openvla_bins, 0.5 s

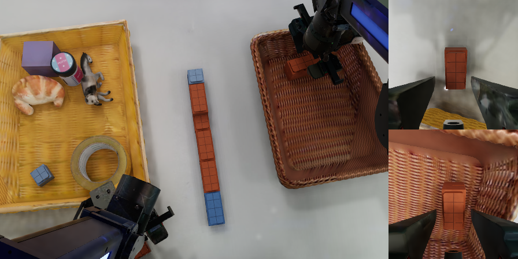R 228 -140 811, 0 27 96, -33 -91 25, 47. L -110 202 724, -1 27 96, -87 48 -14, 47. Camera 802, 0 -26 -97

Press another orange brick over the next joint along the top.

128 130 133 128 128 128 0 128 128 128 128 128 128 139
